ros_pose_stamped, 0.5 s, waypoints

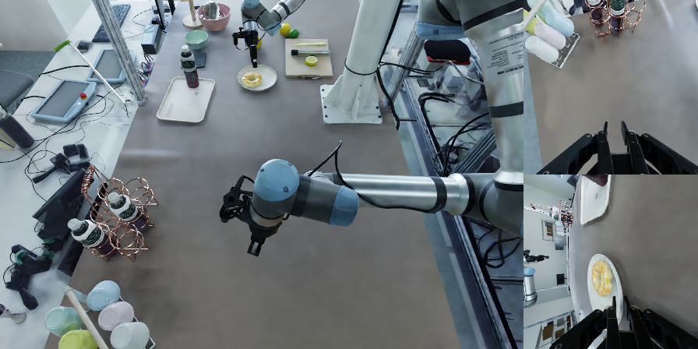R 456 -265 24, -14 80 -59, 10 -58 -81, 19. L 396 801 253, 15 -2 -99, -29 -96 -3, 30. Camera 369 1117 1014, 3 -57 -82, -100 -3 -1
right_pose: {position: {x: 0.4564, y: -0.2651, z: 0.0244}, orientation: {x: -0.888, y: -0.075, z: 0.039, w: 0.453}}
right_gripper: {position: 0.0189}
left_pose: {position: {x: 0.3963, y: 0.8011, z: 0.2534}, orientation: {x: -0.987, y: 0.146, z: -0.073, w: 0.003}}
left_gripper: {position: 0.0302}

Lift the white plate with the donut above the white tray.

right_pose: {position: {x: 0.4567, y: -0.2663, z: 0.0230}, orientation: {x: -0.888, y: -0.074, z: 0.039, w: 0.451}}
right_gripper: {position: 0.0001}
left_gripper: {position: 0.0297}
